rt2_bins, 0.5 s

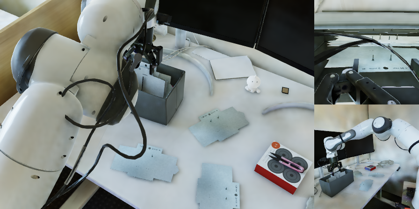R 707 43 133, -14 1 -99, -5 -100 0, 80. Camera -72 -336 915, 62 25 -74, 38 -93 0

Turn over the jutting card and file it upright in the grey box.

0 128 128 122 128 128 129 61
